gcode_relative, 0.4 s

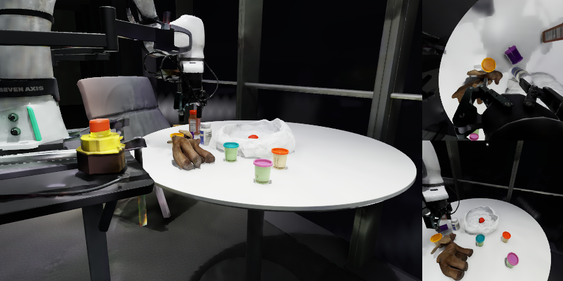R 461 176 107, -2 2 -100, 89 46 -1, 84. Camera 95 -754 296, 42 87 -26, 90 -43 0

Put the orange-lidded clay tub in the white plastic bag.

G91 G1 X-22.2 Y7.6 Z-6.0 A-0.6 B-0.3 C-1.5 S84.4
